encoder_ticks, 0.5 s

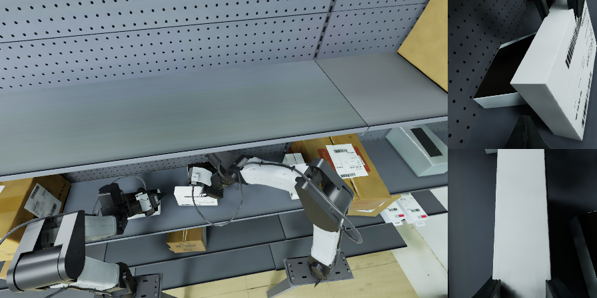R joints 44 107 72 -23 -24 -33, 279 54 90, 7 63 -77, 99 -11 0, 27. L joints 7 87 18 35 65 61, 286 191 90, 46 -85 -25, -83 -31 -47, 0. Camera -96 -7 807, 62 -4 -78, -10 -99 -2
2545,3265,2873,1782,1772,1673,27,2124,3041,2248,2447,2782,2744,0

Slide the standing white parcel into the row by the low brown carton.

2508,3151,2808,1730,1787,1688,0,2031,3048,2296,2445,2600,2593,0
